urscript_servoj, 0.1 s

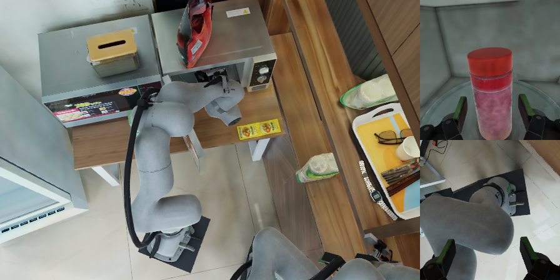R joints -24 -76 -26 -139 -7 56 -16, 18 -332 447, 3 34 -94, -23 -91 -34, 86. L joints 30 47 -34 -114 143 99 -144, 733 356 128, 72 69 -7, 69 -72 1, 70. Camera -111 11 1589, 32 12 -94, 35 -94 0
servoj([-0.4197, -1.3316, -0.4454, -2.4219, -0.1298, 0.9710, -0.2876]) # right
rq_move(0) # right
servoj([0.5272, 0.8280, -0.5990, -1.9833, 2.4944, 1.7201, -2.5175]) # left
rq_move(46) # left

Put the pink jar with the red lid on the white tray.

servoj([0.5263, 0.8517, -0.5893, -1.9447, 2.5076, 1.7347, -2.5064]) # left
rq_move(45) # left
